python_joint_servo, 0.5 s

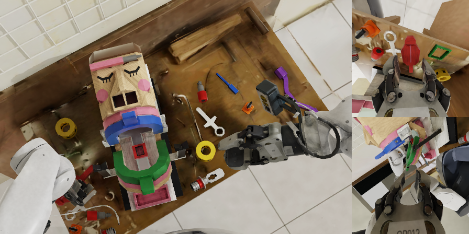R joints -29 -19 -20 -101 74 -6 36, 312 -129 252, 16 91 -39, -51 -27 -82, 25. L joints 72 -75 -47 -62 -106 29 62, 355 200 25, 0 0 -100, 84 55 0, 58. Camera 175 1 1114, 25 -6 -97, -25 -97 0
right.servo_j([-0.507, -0.330, -0.346, -1.770, 1.283, -0.099, 0.621])
right.gripper.move(0.025)
left.servo_j([1.261, -1.304, -0.820, -1.079, -1.842, 0.499, 1.081])
left.gripper.move(0.058)

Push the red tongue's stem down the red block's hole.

right.gripper.move(0.026)
left.servo_j([1.243, -1.327, -0.802, -1.010, -1.818, 0.501, 1.033])
